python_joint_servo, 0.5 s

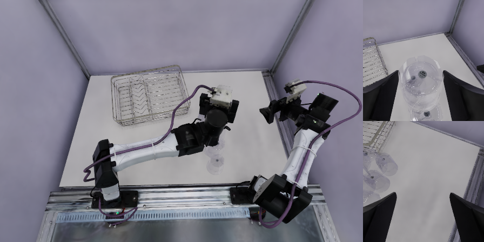R joints -37 63 62 -37 -56 -34, 298 -365 279, 85 41 -34, 43 -90 0, 90. L joints -74 104 97 0 -54 -7, 269 -144 358, 94 -33 -7, -33 -94 3, 71. Camera -156 -6 947, 51 1 -86, -3 -100 -2
right.servo_j([-0.646, 1.108, 1.075, -0.647, -0.981, -0.594])
right.gripper.move(0.090)
left.servo_j([-1.292, 1.820, 1.696, 0.001, -0.949, -0.125])
left.gripper.move(0.071)

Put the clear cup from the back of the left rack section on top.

left.servo_j([-1.291, 1.816, 1.667, 0.010, -0.959, -0.110])
left.gripper.move(0.030)
